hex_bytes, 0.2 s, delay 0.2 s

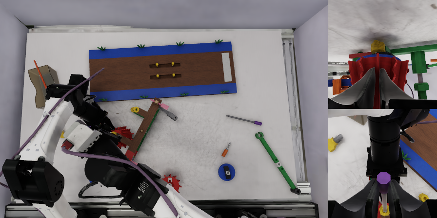R -196 598 18, -66 42 62, 66 -6 75, 12. L -190 789 31, 41 86 -29, 66 -6 75, 3. Camera 841, 1 99 13, 100 -1 0

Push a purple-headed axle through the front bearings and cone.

800802806800800800FFF800800800800800800FFF
